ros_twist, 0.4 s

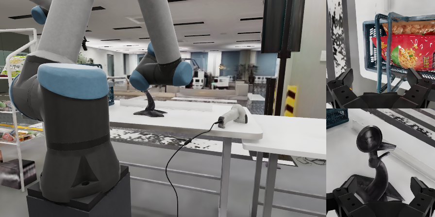R 605 -161 143, 72 39 -58, 58 -79 20, 85. L 681 313 334, 50 1 -86, -86 -2 -50, 85. Camera -298 -522 225, 93 31 -19, 31 -95 0

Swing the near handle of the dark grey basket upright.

finished: true
